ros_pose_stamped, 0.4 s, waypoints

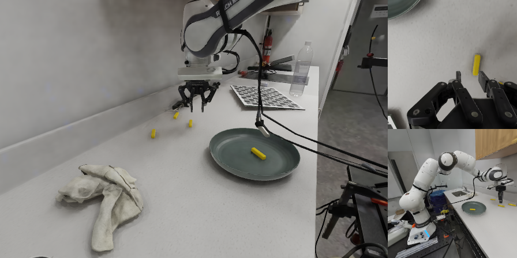R 734 -115 71, 5 -10 -99, 87 49 -1, 38. Camera 399 485 335, 45 -77 -45, -86 -51 0
pose: {position: {x: 0.7344, y: -0.1149, z: 0.0711}, orientation: {x: 0.503, y: 0.862, z: -0.032, w: 0.045}}
gripper: {position: 0.0378}

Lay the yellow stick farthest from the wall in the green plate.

pose: {position: {x: 0.7607, y: -0.1058, z: 0.0675}, orientation: {x: 0.504, y: 0.863, z: -0.022, w: 0.035}}
gripper: {position: 0.0377}
